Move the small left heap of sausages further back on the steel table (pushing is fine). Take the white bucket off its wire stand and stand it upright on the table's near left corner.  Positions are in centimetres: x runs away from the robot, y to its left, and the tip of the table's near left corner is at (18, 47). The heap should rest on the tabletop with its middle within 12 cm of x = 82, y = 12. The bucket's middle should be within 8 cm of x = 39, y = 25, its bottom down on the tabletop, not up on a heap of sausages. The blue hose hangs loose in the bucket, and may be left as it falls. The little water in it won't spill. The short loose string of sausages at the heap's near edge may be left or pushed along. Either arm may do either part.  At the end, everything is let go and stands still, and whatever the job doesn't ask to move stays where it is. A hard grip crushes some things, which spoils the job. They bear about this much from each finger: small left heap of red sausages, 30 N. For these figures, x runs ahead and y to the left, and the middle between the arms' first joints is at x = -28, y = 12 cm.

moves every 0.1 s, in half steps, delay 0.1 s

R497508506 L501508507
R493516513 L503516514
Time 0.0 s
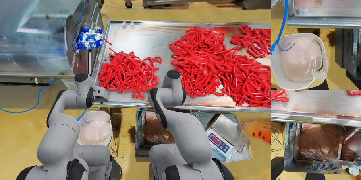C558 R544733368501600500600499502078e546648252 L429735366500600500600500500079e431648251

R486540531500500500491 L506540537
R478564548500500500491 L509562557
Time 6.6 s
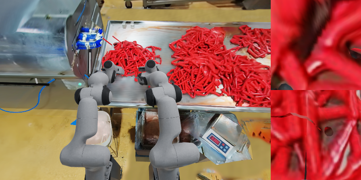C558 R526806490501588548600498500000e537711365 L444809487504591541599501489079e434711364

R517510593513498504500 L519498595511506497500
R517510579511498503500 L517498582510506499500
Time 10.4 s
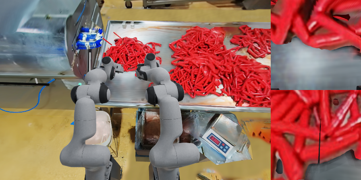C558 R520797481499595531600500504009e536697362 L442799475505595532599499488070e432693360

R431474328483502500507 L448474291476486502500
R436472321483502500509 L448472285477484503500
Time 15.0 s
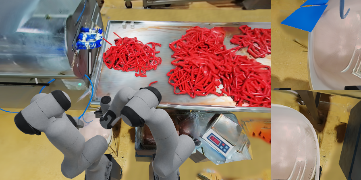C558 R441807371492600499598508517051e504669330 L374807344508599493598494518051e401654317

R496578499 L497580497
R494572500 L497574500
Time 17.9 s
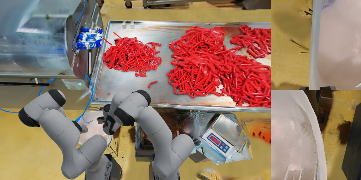C558 R439834369491600499598509519004e493689337 L374835343509599493598493519004e382680333

R504414513 L497400500
R501382516 L497372497
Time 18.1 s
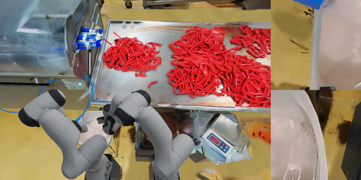C558 R440833369492600498598508519004e493688337 L374834344510599492598492518004e383678332

R503352517 L499346496
R507332513 L504328490
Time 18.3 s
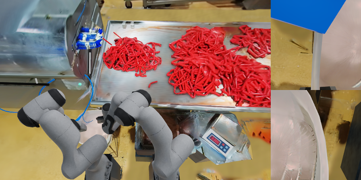C558 R438828370492600499598508519004e495685336 L372828346510599493598491518004e386673330

R513358507 L511354483
R518360501 L515354479
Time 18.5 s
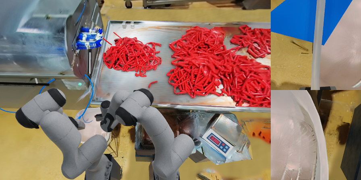C558 R437820371492600499598508519004e497679334 L371820347510599493598491518004e390666326

R521360498 L518356476
R521352498 L518348476
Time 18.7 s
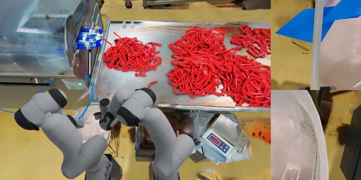C558 R437814371492600499598508519004e500675332 L371814347510599492598491517004e395660322

R520342500 L518338479
R520334503 L518332482501496504496
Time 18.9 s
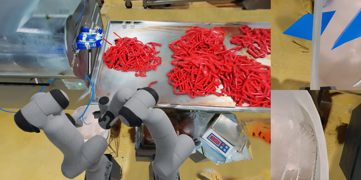C558 R437806371492600498598508519004e503670329 L371806347510599491598491516004e401655317

R523332503 L521330482501494504496
R524334504 L523332480501494504496
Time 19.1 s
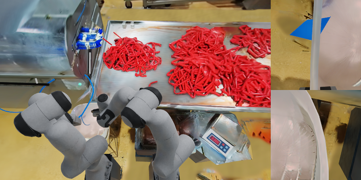C558 R437798372493600498598508518004e506665326 L371797347510599491598491516004e407650310

R525336503 L524336482503494506496
R525338503 L524340482503494506496
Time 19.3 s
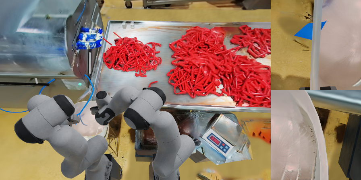C558 R437789372493600498598508517004e510660322 L371788348510599490598491516004e414645302

R524340501 L524342482504494504496
R525342500 L523344483504494504496
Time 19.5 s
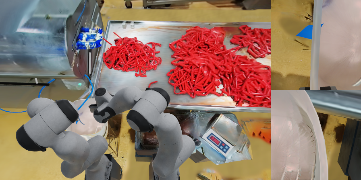C558 R437780373493600498598507517004e513656319 L371780348511599490598491516004e420643295

R523342500 L521346482504494504496
R523342500 L518346484503496506496
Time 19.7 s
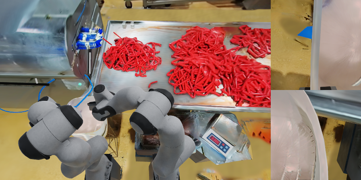C558 R437772373493600498598507517004e516653315 L371771347511599491598491517005e426642288

R520342500 L515346487503496506496
R518342501 L514346491504496507496
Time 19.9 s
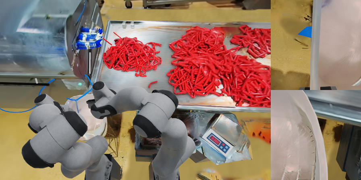C558 R438764372493600498598507517004e520650311 L372763347511599490598491517005e431641282

R516344504 L511346494504496507496
R514364506 L510366493504494507496
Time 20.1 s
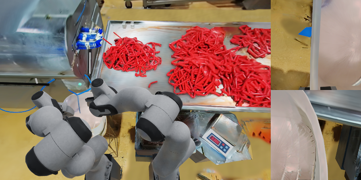C558 R438755372493600498598507517004e522648308 L372755347511599491598491516005e436642277

R513384504 L508384494504494507496
R511414503 L508416491503494506496
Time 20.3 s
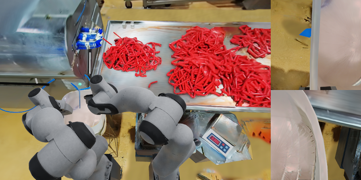C558 R438749373493600499598507517004e525647305 L373748347510599491598491516004e439642273

R511438503 L508438491503494506496
R511452503 L507452493501494504496
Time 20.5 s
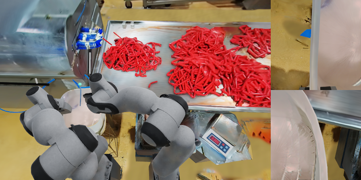C558 R438746373493600499598507517004e525646304 L373746347510599492598491516004e440643271

R511456503 L507458493501496504496
R510456504 L506458494501496504496
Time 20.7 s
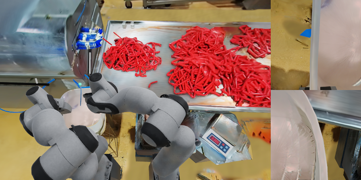C558 R439746373493600499598507517004e526646304 L373746347510599491598491516004e440643271

R510456504 L506458494501496504496
R508458503 L504458496503496506496
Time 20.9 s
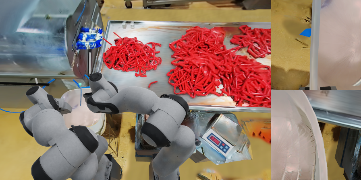C558 R439745373493600498598508517004e526646303 L373745347511599491598491517004e441643270

R507464501 L503464497503496506496
R506476500 L499474499504498504496
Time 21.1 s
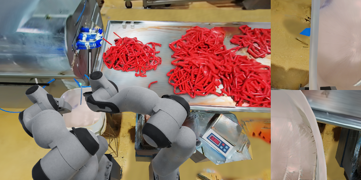C558 R439742373492600498598509517004e527645302 L374742346510599491598492518004e442644268

R504492499 L496488499
R503504500 L496500499
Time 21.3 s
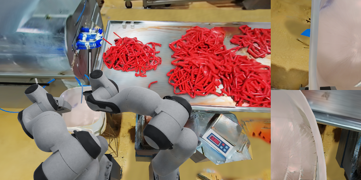C558 R439739373491600499598509518004e528645301 L374740346509599492598493518004e443644266

R503512500 L496506501
R504512501 L496510501
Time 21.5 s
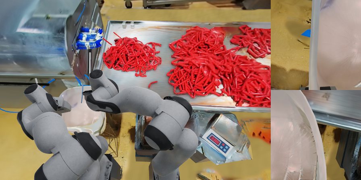C558 R439739373491600499598509518004e528645301 L374739346509599493598493519004e443644266

R504512501 L496510501
R503512503 L496510501
R503512503 L496510501
R503512503 L496510501
R503512503 L496508501
R503510503 L496508501
R503510503 L496506501
R503510503 L496506501
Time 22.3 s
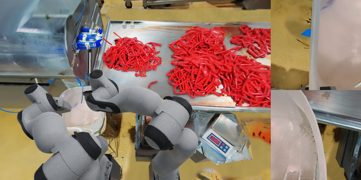C558 R439740373491600499598509518004e528645301 L374740346509599492598493519004e443644266

R509510511 L501506510
R513510518 L507506516
R528510542 L524506538
R543508562500498500496 L538506558500498500496
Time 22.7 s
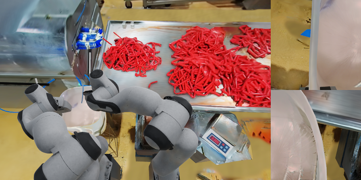C558 R440740374491600498598509518004e528645301 L375740347509599492598493518004e443644266

R554508582 L550506575
R558506592 L556506586501496499496
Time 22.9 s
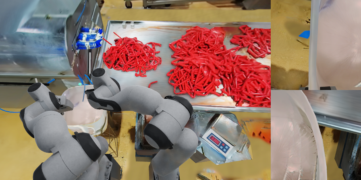C558 R444740378491600498598509519004e529645302 L379740351508599492598494519004e442644266

R551504587500498500496 L547506580
R547504589 L544506580
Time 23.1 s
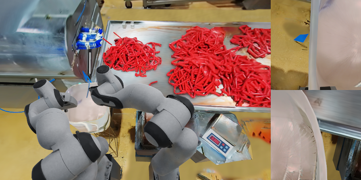C558 R449740384491600498598509519004e529645303 L384740357508599492598494519004e441644267

R544504589 L541506580501494499496
R540504585 L537506573
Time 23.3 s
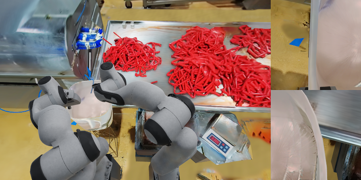C558 R453740389491600498598509520004e530645305 L388740361508599492598494519004e440643269

R541504589499498499496 L540506579501494499496
R544504592 L543508582501494499496
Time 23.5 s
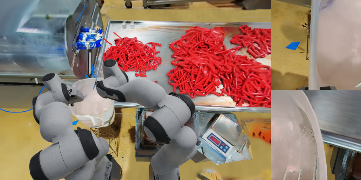C558 R457740394491600498597509520004e530646307 L392739366507599492598494520004e439643272

R540504588500498497496 L540508576
R541504595 L540510579
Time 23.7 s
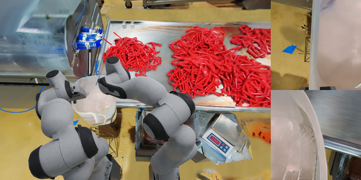C558 R460740399491600498597509521004e530647309 L395739372507599492598495521004e438642274

R540504599501498499496 L543512582501494496496
R536504592 L537512576501494496496
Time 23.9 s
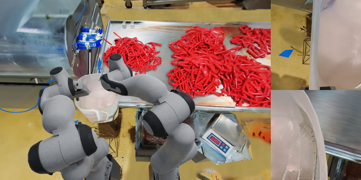C558 R464740404491600497597509521004e530648312 L399739377507599492598495521004e437642278

R536504597501496499496 L539514580501494496496
R536504603 L539514583499494496496
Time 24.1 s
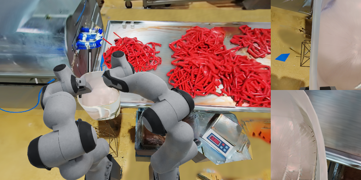C558 R467740410491600497597510522004e530649315 L402739382507600493598495522004e436641281

R530504597 L534512576499494496497
R530506603 L534514582499494496497
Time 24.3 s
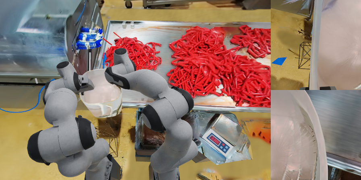C558 R470740415491600497597510523004e529650318 L405739387507600493597495522004e434641285

R530506609503496497497 L534514585499494496497
R524506600 L530516578499496496497
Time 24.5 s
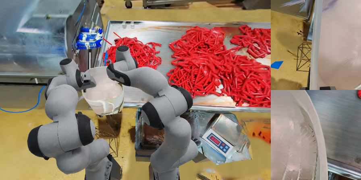C558 R472740421490599497597510523004e529652321 L408739393507600493597495523003e433642289

R527506606 L531516582499496496497
R527506612 L533516583499496496497
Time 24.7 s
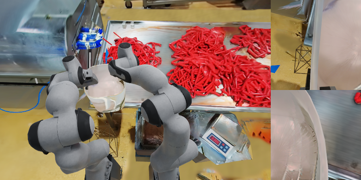C558 R475740426490599497597510524003e529654324 L410739398507599493597494524003e431642293

R525506603 L530516575
R525508609503496497497 L531516579497496497497
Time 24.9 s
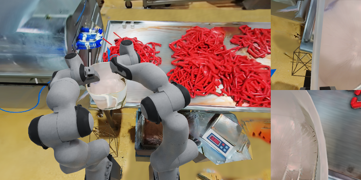C558 R477740432490599496596510524003e529656328 L413739404508599494597494524003e430642298

R526508613 L534516582
R523508607 L530516575
